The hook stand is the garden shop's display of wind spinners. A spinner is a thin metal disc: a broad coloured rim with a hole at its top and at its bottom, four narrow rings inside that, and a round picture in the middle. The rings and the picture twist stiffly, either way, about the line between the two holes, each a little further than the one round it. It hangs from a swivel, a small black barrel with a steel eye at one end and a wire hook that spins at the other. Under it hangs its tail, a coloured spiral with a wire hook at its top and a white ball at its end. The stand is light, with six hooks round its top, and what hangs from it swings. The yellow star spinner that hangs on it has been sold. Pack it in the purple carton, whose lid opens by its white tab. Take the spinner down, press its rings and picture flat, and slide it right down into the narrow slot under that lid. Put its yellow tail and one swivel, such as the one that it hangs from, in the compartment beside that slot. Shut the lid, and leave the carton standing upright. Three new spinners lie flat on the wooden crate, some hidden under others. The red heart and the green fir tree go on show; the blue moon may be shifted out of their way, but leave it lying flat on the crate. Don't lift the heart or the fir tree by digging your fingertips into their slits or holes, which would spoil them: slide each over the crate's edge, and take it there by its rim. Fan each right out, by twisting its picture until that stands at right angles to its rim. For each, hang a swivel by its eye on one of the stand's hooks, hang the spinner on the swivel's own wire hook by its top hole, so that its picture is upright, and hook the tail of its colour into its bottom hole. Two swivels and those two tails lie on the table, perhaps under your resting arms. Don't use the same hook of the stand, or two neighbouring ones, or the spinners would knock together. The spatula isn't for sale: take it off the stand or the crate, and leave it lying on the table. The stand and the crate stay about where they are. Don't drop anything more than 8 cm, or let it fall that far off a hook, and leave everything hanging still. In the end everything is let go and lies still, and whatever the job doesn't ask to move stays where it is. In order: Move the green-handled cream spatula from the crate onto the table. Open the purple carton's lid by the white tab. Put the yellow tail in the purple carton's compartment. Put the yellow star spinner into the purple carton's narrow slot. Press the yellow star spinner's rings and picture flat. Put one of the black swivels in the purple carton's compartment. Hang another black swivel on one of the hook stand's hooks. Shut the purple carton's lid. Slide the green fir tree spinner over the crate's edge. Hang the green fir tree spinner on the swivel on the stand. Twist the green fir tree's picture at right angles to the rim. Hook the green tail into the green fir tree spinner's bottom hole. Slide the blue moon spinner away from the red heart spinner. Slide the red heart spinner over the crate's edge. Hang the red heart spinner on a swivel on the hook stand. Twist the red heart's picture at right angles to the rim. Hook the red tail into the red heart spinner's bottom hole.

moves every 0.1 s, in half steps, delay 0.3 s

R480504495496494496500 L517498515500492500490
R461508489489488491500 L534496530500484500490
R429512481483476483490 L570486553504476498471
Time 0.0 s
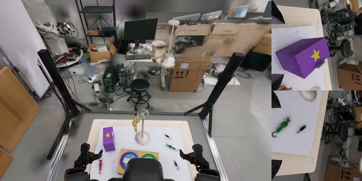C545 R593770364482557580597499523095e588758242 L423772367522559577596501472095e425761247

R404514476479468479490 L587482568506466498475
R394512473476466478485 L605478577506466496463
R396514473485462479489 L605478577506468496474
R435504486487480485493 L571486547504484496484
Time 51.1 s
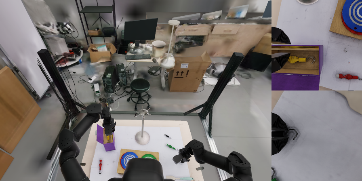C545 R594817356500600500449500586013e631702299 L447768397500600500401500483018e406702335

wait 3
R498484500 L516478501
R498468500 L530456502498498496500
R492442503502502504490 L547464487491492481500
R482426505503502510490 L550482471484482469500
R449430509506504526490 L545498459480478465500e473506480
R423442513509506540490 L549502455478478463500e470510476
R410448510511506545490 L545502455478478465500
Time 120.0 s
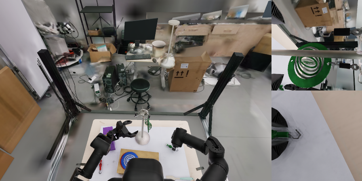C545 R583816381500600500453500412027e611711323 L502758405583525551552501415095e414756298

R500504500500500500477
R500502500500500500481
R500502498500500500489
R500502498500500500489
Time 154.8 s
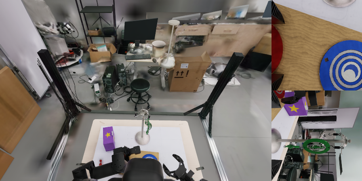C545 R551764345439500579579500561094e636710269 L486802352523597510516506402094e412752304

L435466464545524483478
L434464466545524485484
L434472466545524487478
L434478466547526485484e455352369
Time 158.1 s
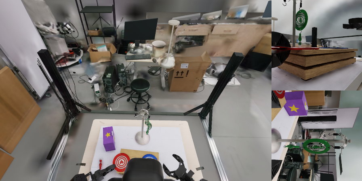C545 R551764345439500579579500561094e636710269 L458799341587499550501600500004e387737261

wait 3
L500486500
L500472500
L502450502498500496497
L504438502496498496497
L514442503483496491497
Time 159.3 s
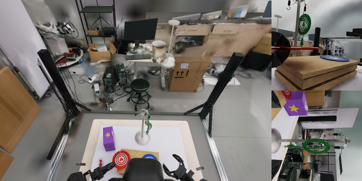C545 R551764345439500579579500561094e636710269 L459787342585501553505599490004e382728259

R453500515 L531462508456492477497
R420492527 L531462510456492477497
R396492535 L531462510456490477497
R386488538 L533464510457490479497
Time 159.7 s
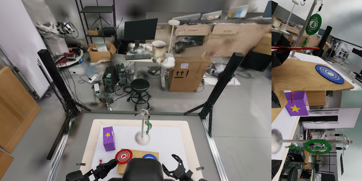C545 R549765346439501579579500561094e635713269 L465780345581506558522589460004e380724258

R388488537 L533464508457490479497
R390488537 L533462510456490477497
R388488537e437594510 L535460508456492477497
R403488543e433584512 L533460510458492479497
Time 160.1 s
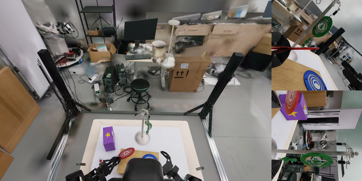C545 R528766353439501579579500561094e629726271 L470774348577514562539566436004e378719259

R419490545 L533460510458490479497
R447494542 L533458510458490479497
R468494534 L535456510458490477497
R487498519 L527464510469492482497
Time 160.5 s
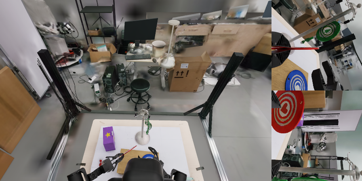C545 R507765360438501579579500562094e618743274 L476767351575523562553533422004e376714261

R495496508 L521470509479496487497
R498498502 L511482507492498495497
R498496502 L504488506e502508496
L500494504e503508492
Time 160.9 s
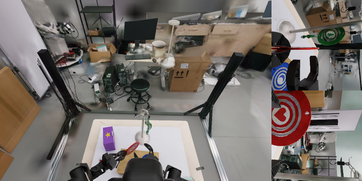C545 R501764366439500579579500561094e612748277 L481762352575530559561502421004e376712263

R498496502 L500492504
L500494502
L500494502
L500494502
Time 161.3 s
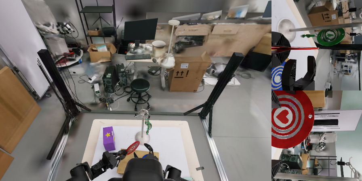C545 R501765366439500579579500561094e612749278 L482760353575531559562500421004e376713263

L500494502
L500494502
L500496502
L500496502
L500496502
L500496502
L500496502
L500496502
L500496502
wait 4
R496500504
R491500509
R485500517
R480502523
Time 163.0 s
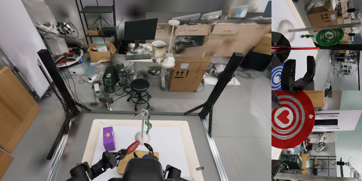C545 R501764366439500579579500561094e611749278 L482760353575530559562500421004e376713263

R480500523502500498500
R483500521
R489500519
R493502516
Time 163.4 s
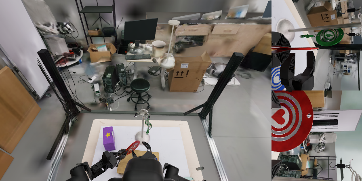C545 R497764370438500579579500562094e608751280 L482760353575530559562500421004e376713263

R497502514
R499502514
R503502516
R507500518
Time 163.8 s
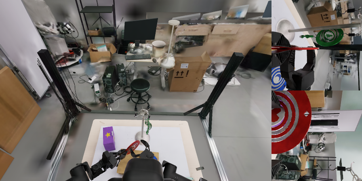C545 R495764373438500579579499562095e606753283 L482760354575530559562500422004e376713263

R511500515
R513500515
R515502513
R517502513
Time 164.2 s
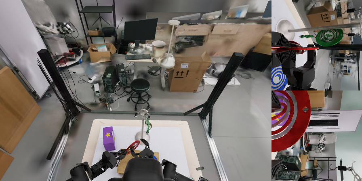C545 R494764375438500578578499562095e605753284 L482759354575530559562500421004e376713263

R515502509
R513502509
R508504505
R504504500
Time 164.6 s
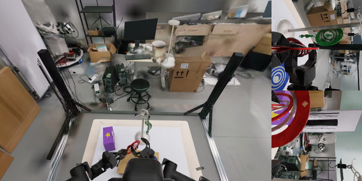C545 R496763376437499578578500563095e606752284 L482759353575530559562500421004e376713263

R509504487
R512504473
R520506465e518492467
R522504464e520490467
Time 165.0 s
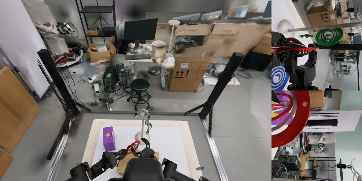C545 R496763376438499578578499562095e606752284 L482759353575530559562500421004e376713263

R522504472
R518502477
R515504481
R511504485
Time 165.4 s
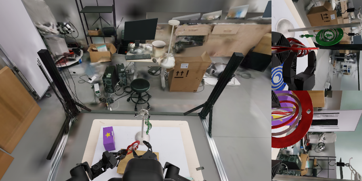C545 R499764370438500579579499562095e609751279 L482759353575530559562500421004e376713263

R509504487
R509504487
R509504487
R509504487
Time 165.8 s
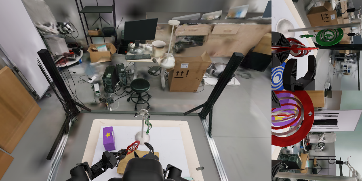C545 R502763367438499579579499562095e612749276 L482759353575530559562500421004e376713263

R509504487
R505504492
R502504496
hold
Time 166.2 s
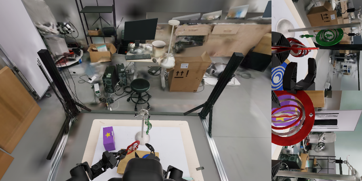C545 R503763365438499579579499562095e613748275 L482759353575530559562500421004e376713263

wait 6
R513492513 L489492519502494506497
R526484524500498500500 L476486538505486510497
R547466549502494502500 L462468565511478517497
R562458564504494502500 L451460583516470523497
R571454573504496500500 L466450592520468525497
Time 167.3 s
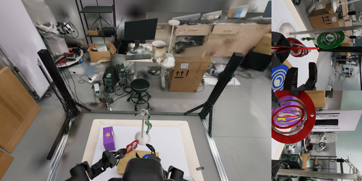C545 R505764365438500578578499562095e615746275 L480759356572532562565503424004e375712264

R569456572502494500500 L482452589518470527497
R571452571504494502500 L508454588518472529497e545304750
R571454571504496502500e517474511 L518462597518466533497e594348734
R571456571504496500500e513478511 L554468589514472529497e619418695
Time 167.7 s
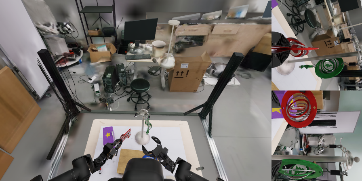C545 R517756377434499575575500566095e621738279 L471752373550534580579520442004e376705278

R573454571502496500500 L565470576512478523497
R558464558502496500500 L552478563509486513497
R541472541 L547488551506496506497
R519486521 L526498536
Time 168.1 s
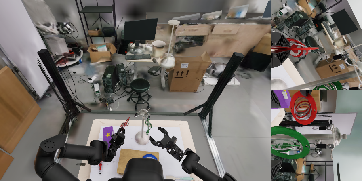C545 R531748391430497572572501570095e625732282 L475744392521532592583543466004e390678319

R507492510 L520500525
L509502511
L504500504
hold
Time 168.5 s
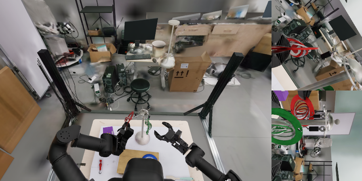C545 R538743398429497571571500571095e626729284 L482742402515530594583548471004e403676331

hold
L502502500
L504502500502500500497
L506504500504500500497
L508506499506502500497
L508508497
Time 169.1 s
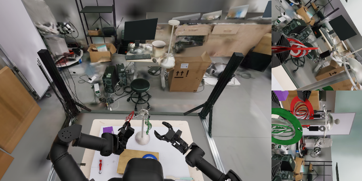C545 R538743398429497571571500571095e626729284 L483743403515530594583548471004e404676332

L506510496504500500497
L508508497
L508512497
L508508497
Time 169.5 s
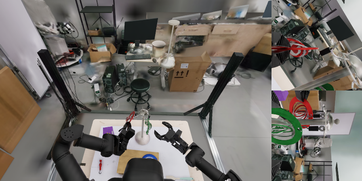C545 R538743398429497571571500571095e626729284 L485744402516526595583549473004e405678333

L510506497500500498497
L510504497498502494497
L510504497497502492497
L508504497497500490497
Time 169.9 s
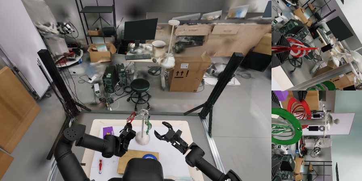C545 R538743398429497571571500571095e626729284 L486746402516526595583549473004e407680335

L508506497497500490497
L508506497495500488497
L508506497495500484497
L508504497495500482497e484526493
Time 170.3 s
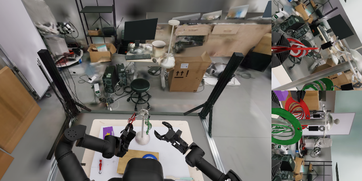C545 R538743398429497571571500571095e626729284 L488747401518527595585543471004e407682335

L508506497495500482497
L508504497493500482497
L508504497493500480497
L508502497493500478497
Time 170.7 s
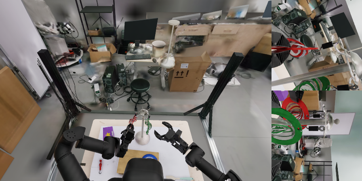C545 R538743398429497571571500571095e626729284 L490748400522528594590532470004e405686334

L508506497493500480497
L506504498495500482497
L506504498495500482497
L502502500497500490497
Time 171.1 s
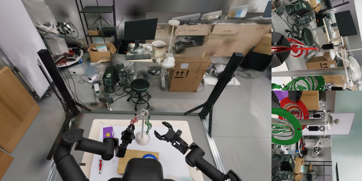C545 R538743398429497571571500571095e626729284 L492749400526529592593517468004e403690333

hold
hold
hold
L500498500500500500519
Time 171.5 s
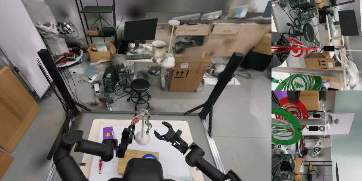C545 R538743398429497571571500571095e626729284 L493749399529530591594508467004e402692332

L500498500500500500519
L500500500500500500515
L500502500500500500506
hold
hold
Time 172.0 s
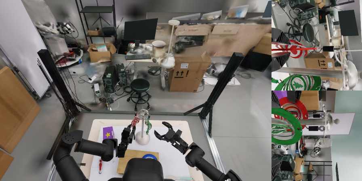C545 R538743398429497571571500571095e626729284 L493749400529529591594507467018e401692332

hold
hold
L495498486
L492492472
L485490455498502502500
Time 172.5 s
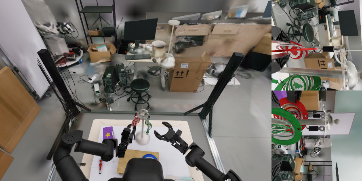C545 R538743398429497571571500571095e626729284 L493749400529529591594507468021e401692332

L480486443
L472498446501514510505
L471512452501524518505
L458526465502530526505
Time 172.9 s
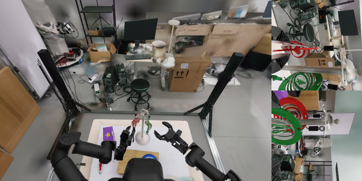C545 R538743398429497571571500571095e626729284 L491747393529529591594508467021e397691329

L458534467500536530500
L448536473502536532500
L452534473504538532500
L450536475502536530500
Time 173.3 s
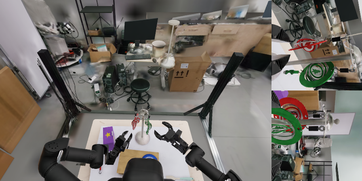C545 R538743398429497571571500571095e626729284 L485751384543534583583521448026e387689316

L450534477502536530500e463540400
L450532477504536530500e469564398
L453532479504536530500
L455532479502536530500
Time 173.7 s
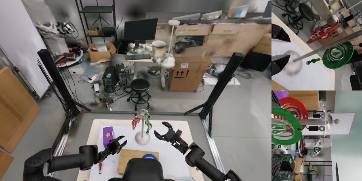C545 R538743398429497571571500571095e626729284 L477760376558545568556539427026e377690297

L455530481504534528500
L453534479504536528500
L454540473500538530500
L452540473502536530500
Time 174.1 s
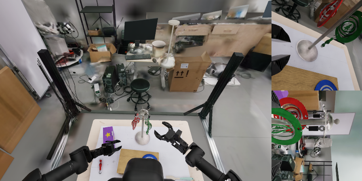C545 R538743398429497571571500571095e626729284 L467768370563559551521550416026e374705278

L454538473502538530500
L454540473500538530500
L454540475502540532500
L454540471502540532505
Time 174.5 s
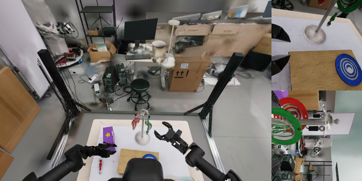C545 R538743398429497571571500571095e626729284 L458776364561572533485552416026e374706276

L456540471502540532505
L456540471502538530500
L456540469500540530500
L454542469500540532500
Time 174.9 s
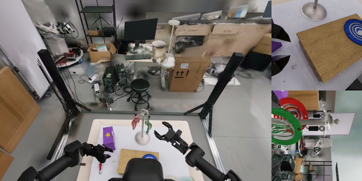C545 R538743398429497571571500571095e626729284 L449784358550585518449545427029e373701282

L454540471500540532500
L458540467500540530500
L456540467500540532500
L458540465500540532500
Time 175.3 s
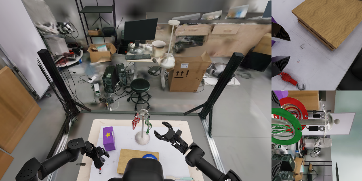C545 R538743398429497571571500571095e626729284 L439792352533594507421531447031e375694290

L460540465500540530500
L470532470499532522500
L478522475497524516500
L491512485499512508500
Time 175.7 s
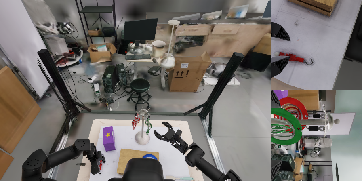C545 R538743398429497571571500571095e626729284 L430801346511599502404511474031e377689298

L499504492
L502502496
hold
hold
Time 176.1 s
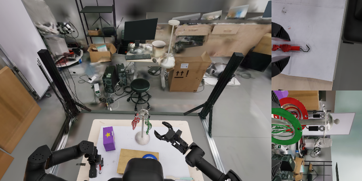C545 R538743398429497571571500571095e626729284 L426804343501600501401501488031e379687303

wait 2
L500510498
L500518498
L498532498
L496542500
L496542498498500502496
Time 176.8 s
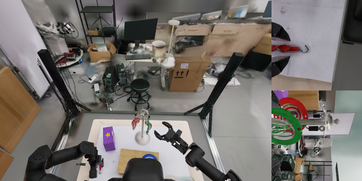C545 R538743398429497571571500571095e626729284 L426806342501600501401501488031e379687304

L498536498
L500526498
L498518498
L498508502
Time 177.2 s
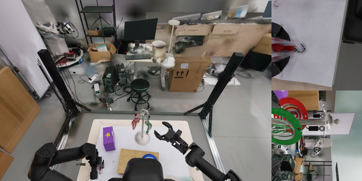C545 R538743398429497571571500571095e626729284 L426814342501600500401501487030e382688308

L498504504
L500502504502500500488
L500502502502500500488
L502500500500500500475
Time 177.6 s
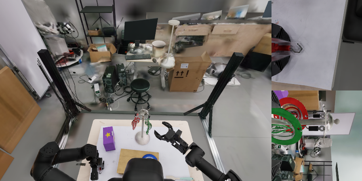C545 R538743398429497571571500571095e626729284 L425817341500600500401500487028e383689311

L500500498500500500481
L498502498500500500488
L498502498500500500488
L498502498498500500488
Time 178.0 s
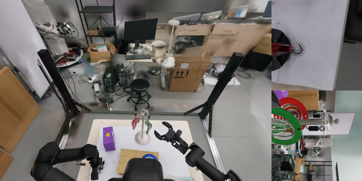C545 R538743398429497571571500571095e626729284 L426817342500600501401501488013e383690311

hold
hold
hold
hold
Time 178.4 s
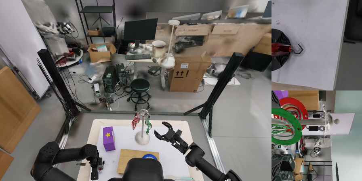C545 R538743398429497571571500571095e626729284 L426817342501600501401501488013e383689311

R495510492 L498486498
R493520486 L498468498
R486540475498504500500 L506444504502496496490
R482554469 L512428505502492494490
R475558462498504500500 L529434510503482484490
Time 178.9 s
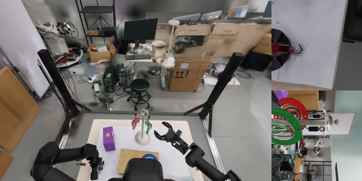C545 R537744397429496571571500571095e626730284 L425815342500600500401500488013e382689309

R480558463498506498500 L543446515502472474490
R477558461 L549456515502464470490
R478556463496504500500 L553458517502462468490
R480558465496506500500 L557460514502462466490
